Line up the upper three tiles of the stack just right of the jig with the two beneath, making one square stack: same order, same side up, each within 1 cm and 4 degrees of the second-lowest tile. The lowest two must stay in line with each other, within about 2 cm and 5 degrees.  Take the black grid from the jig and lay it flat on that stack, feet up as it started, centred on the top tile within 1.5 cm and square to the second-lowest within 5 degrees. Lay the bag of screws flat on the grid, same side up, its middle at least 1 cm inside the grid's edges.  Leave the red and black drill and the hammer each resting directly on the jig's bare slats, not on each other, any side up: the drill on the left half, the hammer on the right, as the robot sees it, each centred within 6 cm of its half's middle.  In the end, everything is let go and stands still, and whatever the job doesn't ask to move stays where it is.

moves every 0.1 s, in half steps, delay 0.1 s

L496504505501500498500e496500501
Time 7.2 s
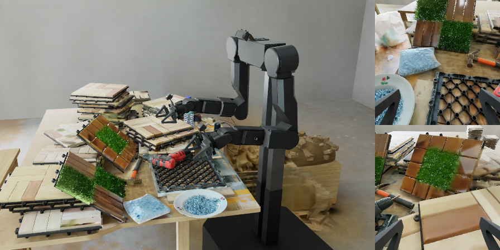C519 R462668748412535468466500594099e572667798 L499671640412537470467498594099e616667670

L484512518504500493500e482502498
L471524537509498486500e465504497
L451530564511500480500e441504493
L442536586513500475500e423504495
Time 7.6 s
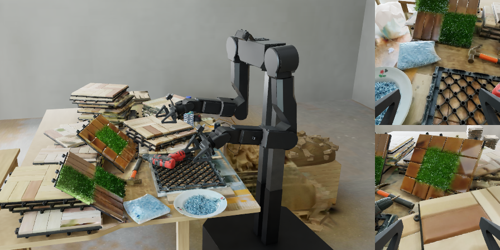C519 R462668748412535468466500594099e572667798 L498675643417545468463497593099e613667670

L442540605516500472500e413502500
L445536619515500469500e406498502
L454530624513500468500e402494503
L461520628510502470500e402490503
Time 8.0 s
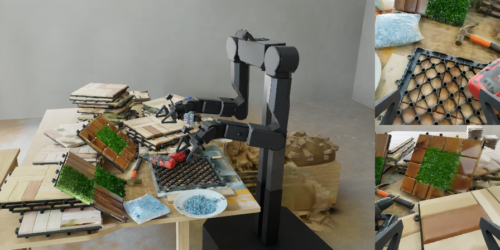C519 R462668748412535468466500594099e572667798 L490683661431567471457494590099e598667669

L474514622506502470500e403484505
L480508616506502475500e407480507
L489502602503500480500e415478507
L494498587499500485500e426478507
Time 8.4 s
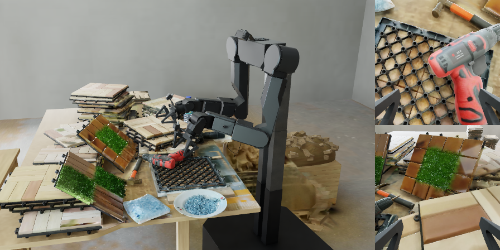C519 R462668748412535468466500594099e572667798 L488686683448582476452496588099e581664669

L497498573500502487500e436480508
L497498554499502491500e451482507
L494496530e466488506
L491496514e482494504
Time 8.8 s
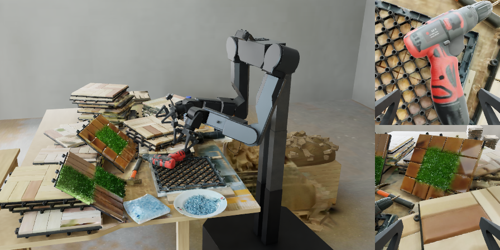C519 R462668748412535468466500594099e572667798 L489686695456587477450498587099e571661670

L492496506
L491496503
L491496503
L491496503
L490496505
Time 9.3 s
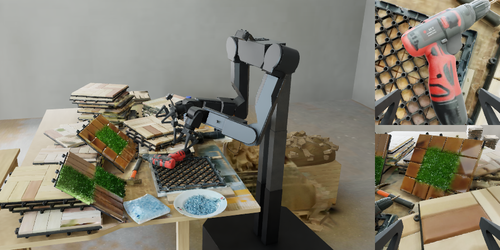C519 R462668748412535468466500594099e572667798 L489686696457587477451498587099e570661670

L492496504
L497498503
hold
hold
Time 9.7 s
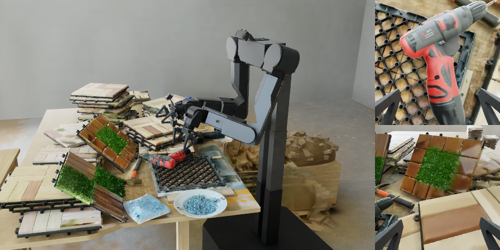C519 R462668748412535468466500594099e572667798 L489686697456587477451499587099e569661671

L492518497499494497500
L487534496501492498500
L485548495504490495500
L487552487504488493500
L487556489505486491500e482492509
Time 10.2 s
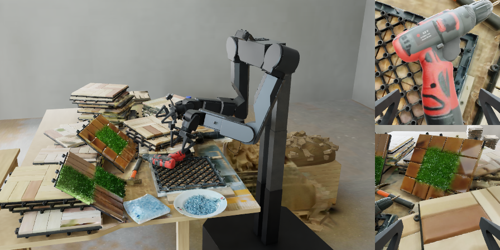C519 R462668748412535468466500594099e572667798 L485691696457587474448500585099e567660673

L486552491505488491500e478490508
R522500503503504491500 L483540488499492496500
R542500506504506482500 L492540497504490493500
R566490505503506480500 L501528498506494494460
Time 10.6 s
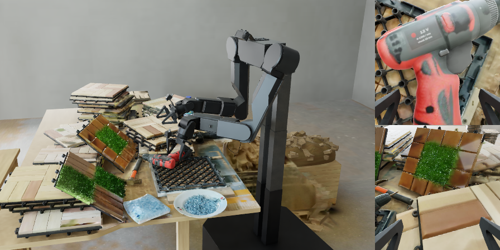C519 R464669749414541471468500595099e573667797 L482700695461588472442500581099e564659676

R580492506504508474500 L501512496503496497460
R554488501503506486500 L500504494503496499460e489492482
R551486498500504487500 L501504496503498499460e486492478
R565496507504508476500 L499500497498504499460
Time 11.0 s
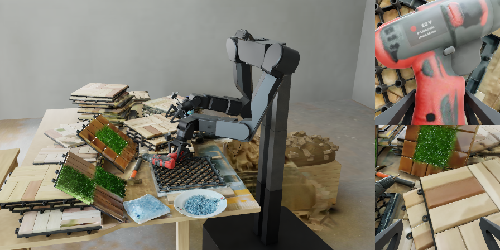C519 R475669750420555477473502596099e581667795 L482702695464589473439499579057e563659677

R562494504502506482500 L502500501500502500460
R561496500501506484500e532496500 L503502499500502500460
R569504508506510477500e530494504
R563502502504504482500 Le491494482
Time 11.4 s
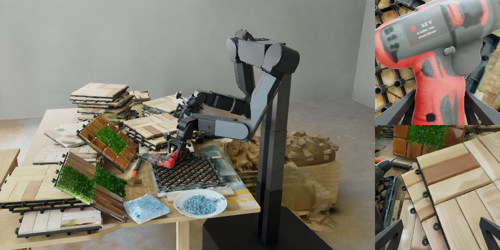C519 R487671753429569484480502598099e586666793 L481702695464589473440500580057e562658676

R560504503502504482500 L503502497e490492480
R570510506504508474500 L503502497
R560508503503508480500
R561510501502506482500e528492505 L503482499503506499490
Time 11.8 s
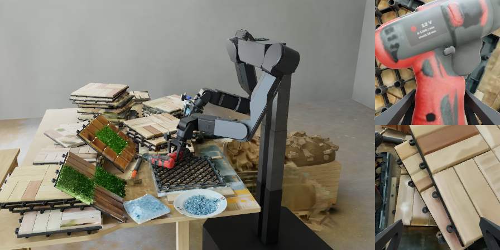C519 R499673754441580490484501599099e592665793 L481702695463589473440500580057e561657674

R567514508503508478500e528492510 L503466499503512499490
R555512506504502482500 L495458496499510504490
R540508507504504487500 L484444499499510510490
R532504505504504489500 L476432502499514510490
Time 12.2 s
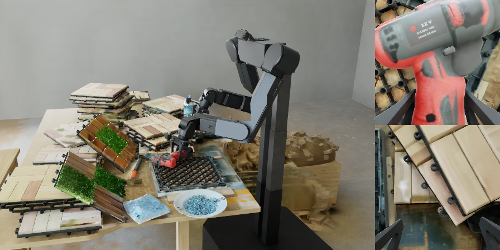C519 R509676756453588495489500599099e597664793 L485701695467592477446502584057e560656669

R534504499499504489500 L473426499498514512490e468470458
R527504501500504494500 L470434501499510515490e467472466
R517500499e504496512 L475444506503508511490
R511498499e497498516 L482452509503506509490
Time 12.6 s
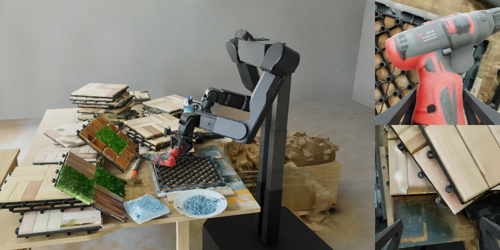C519 R514678756458591496492500600099e599664792 L484694694464591478452502588057e558653663

R504496501 L478452508501506509490
R503496505 L475448504501506511490
R504496501 L471444499500506513490
R504496501 L471444499499506515490e471472473
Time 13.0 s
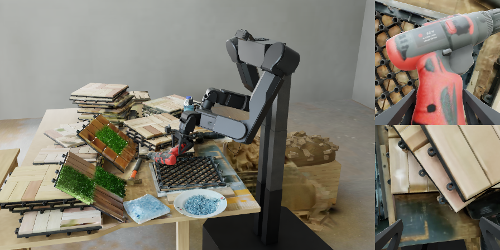C519 R514678756458591496492501600099e599664793 L485692695466592481456502590057e557652661

R503498503 L471446499499504515490e470470475
R503500503 L472450501500504513490
L474458502502502513490
L474462502502500513490
